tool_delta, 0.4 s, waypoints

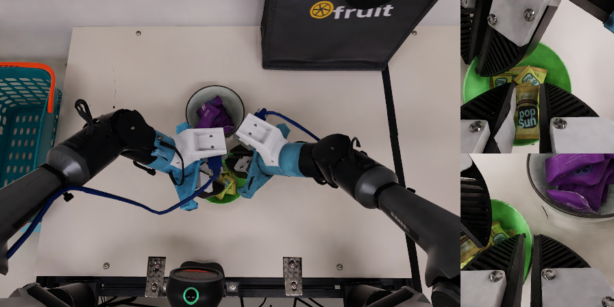R 2 653 177, -64 74 22, 49 17 85, 6. L -33 633 128, 55 83 -11, 12 -20 -97, 22. Camera 847, -1 96 27, 100 1 0

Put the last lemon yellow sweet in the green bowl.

R500500500500500500494 L501501500500500500511
